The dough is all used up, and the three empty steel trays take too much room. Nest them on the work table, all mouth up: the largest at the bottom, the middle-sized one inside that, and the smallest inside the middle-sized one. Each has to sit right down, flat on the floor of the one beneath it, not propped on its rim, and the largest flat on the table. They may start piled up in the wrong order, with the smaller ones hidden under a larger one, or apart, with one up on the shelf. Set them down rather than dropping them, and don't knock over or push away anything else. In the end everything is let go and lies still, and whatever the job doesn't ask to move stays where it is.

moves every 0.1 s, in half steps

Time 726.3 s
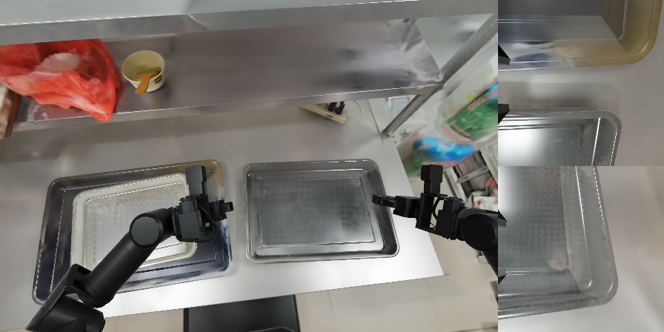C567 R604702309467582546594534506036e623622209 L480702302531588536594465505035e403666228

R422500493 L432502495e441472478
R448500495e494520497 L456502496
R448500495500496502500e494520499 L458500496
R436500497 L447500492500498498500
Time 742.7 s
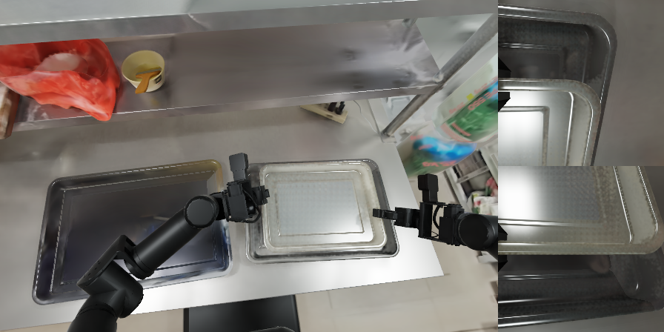C567 R603708298459585533591542504013e623599223 L512707314539585536590457504013e423664244

R498534498 L499540496
R500526498 L499532494
R500522498 L499528494e493494505
R500518498 L501524494e493492507
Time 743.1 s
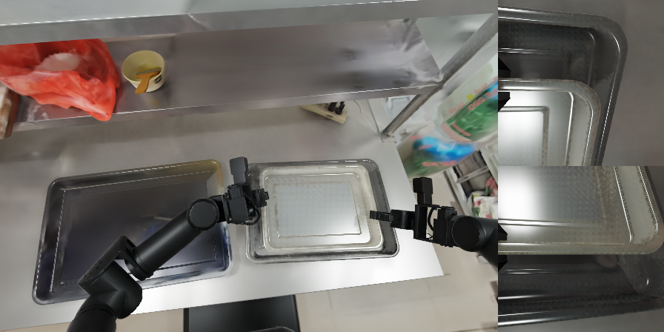C567 R603714298459585533591542504013e624605222 L512713314539585536590457504014e423664244

R500514500 L499520496
R500510498 L499516496
R500510498 L499516496
R500512500 L499518496
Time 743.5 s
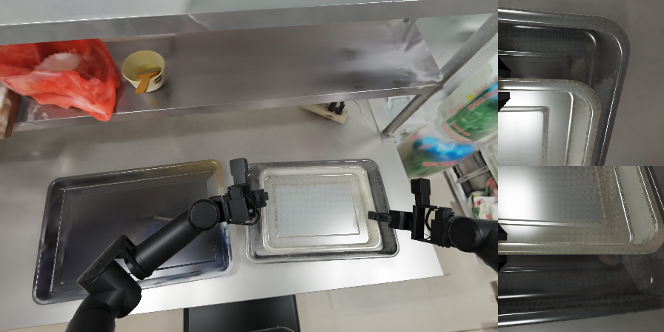C567 R603717298459585533591542504013e624608222 L512716314539585536590457504014e423664244

R500514498 L499520494
R502508498 L501514494
L501510496e497496506
L501508496
